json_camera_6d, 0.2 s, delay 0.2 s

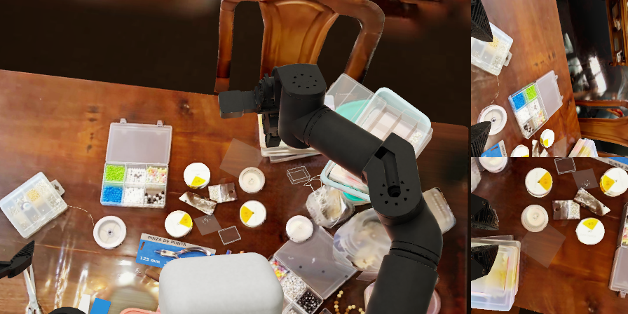R 73 -47 1496, -11 34 94, -14 -94 32, 18. L -453 150 1382, 39 -45 80, 88 44 -18, 92. Camera 1565, 0 -36 -93
{"right": {"position": [0.073, -0.047, 1.496], "rotation": [-0.985, 0.096, -0.147, -0.139, -0.936, 0.322], "gripper": 0.018}, "left": {"position": [-0.453, 0.150, 1.382], "rotation": [0.268, -0.775, -0.572, 0.879, 0.439, -0.184], "gripper": 0.092}}

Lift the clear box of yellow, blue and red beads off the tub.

{"right": {"position": [0.144, -0.114, 1.455], "rotation": [-0.938, 0.334, -0.095, -0.347, -0.881, 0.321], "gripper": 0.017}, "left": {"position": [-0.453, 0.150, 1.382], "rotation": [0.268, -0.775, -0.572, 0.879, 0.439, -0.184], "gripper": 0.092}}
